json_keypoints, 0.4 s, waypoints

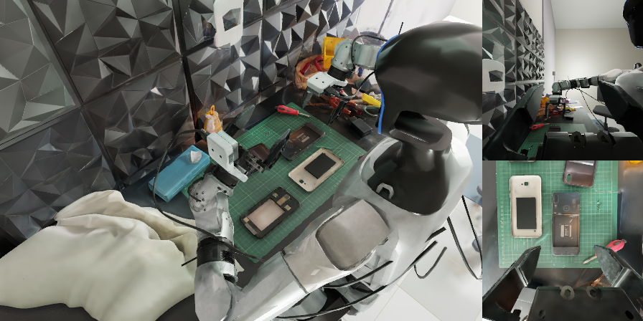R 282 -216 73, 1 46 -89, 100 -4 -1, 82. L 222 53 266, 1 -85 52, -100 0 2, 81. Camera -38 367 663, 45 -43 -78, -69 -73 0
{"right": {"points": [280.5, -271.6, 179.2, 230.8, -214.1, 73.3, 332.3, -218.0, 72.3]}, "left": {"points": [221.3, 155.7, 203.3, 172.0, 53.4, 266.9, 272.8, 53.5, 265.3]}}

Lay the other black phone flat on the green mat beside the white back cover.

{"right": {"points": [280.9, -272.3, 179.9, 231.5, -213.4, 74.7, 333.3, -217.5, 73.9]}, "left": {"points": [222.1, 155.7, 203.2, 171.7, 53.3, 266.3, 273.6, 53.1, 265.0]}}
